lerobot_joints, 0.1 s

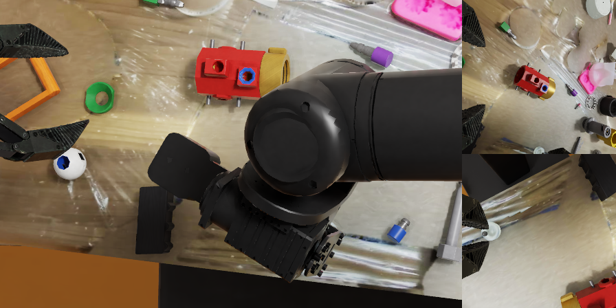R joints -49 -35 98 -117 -110 59 -67, 141 -86 61, 0 0 -100, 87 -49 0, 17. L joints -17 77 -53 -135 40 37 -13, 280 150 151, 19 -54 -82, -94 -34 0, 77. Camera 146 -210 901, 8 25 -96, 2 -97 -25
{"right_j1.pos": -49.3, "right_j2.pos": -35.1, "right_j3.pos": 97.9, "right_j4.pos": -116.7, "right_j5.pos": -109.8, "right_j6.pos": 59.0, "right_j7.pos": -66.6, "right_grip.pos": 18, "left_j1.pos": -17.2, "left_j2.pos": 77.2, "left_j3.pos": -52.8, "left_j4.pos": -135.1, "left_j5.pos": 39.7, "left_j6.pos": 37.5, "left_j7.pos": -13.4, "left_grip.pos": 81}

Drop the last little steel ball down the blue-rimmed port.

{"right_j1.pos": -48.4, "right_j2.pos": -34.8, "right_j3.pos": 98.6, "right_j4.pos": -116.0, "right_j5.pos": -110.0, "right_j6.pos": 58.3, "right_j7.pos": -67.8, "right_grip.pos": 19, "left_j1.pos": -17.2, "left_j2.pos": 77.2, "left_j3.pos": -52.8, "left_j4.pos": -135.1, "left_j5.pos": 39.7, "left_j6.pos": 37.5, "left_j7.pos": -13.4, "left_grip.pos": 82}
